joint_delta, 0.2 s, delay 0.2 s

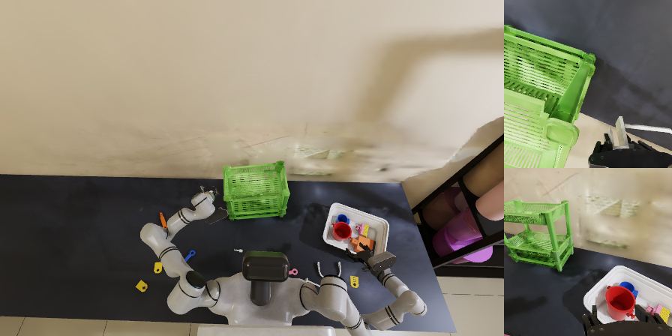R joints -20 100 -24 -99 -91 -106 118, 228 -427 232, 75 29 -60, 38 -93 2, 64. L joints -51 -75 103 102 131 97 -77, 466 243 259, 54 7 -84, -38 91 -17, 23. Camera -126 14 1422, 54 2 -84, 3 -100 -1

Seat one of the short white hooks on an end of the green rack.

L410545571612576514500477
